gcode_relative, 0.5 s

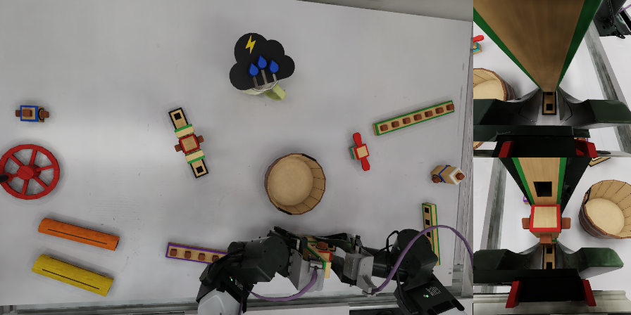R 210 -106 37, 6 90 -44, 100 -8 -1, 31. L 215 -57 40, -9 -93 -35, -100 10 0, 31. Camera 449 208 702, -5 -17 -98, 4 -99 16

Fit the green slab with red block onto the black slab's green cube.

T1 G91 G1 X-1.9 Y-1.1 Z-2.2 A-0.7 B0.9 C-0.1 S45.6
T2 G91 G1 X-0.4 Y-0.1 Z-0.3 A0.1 B0.1 C0.1 S19.9
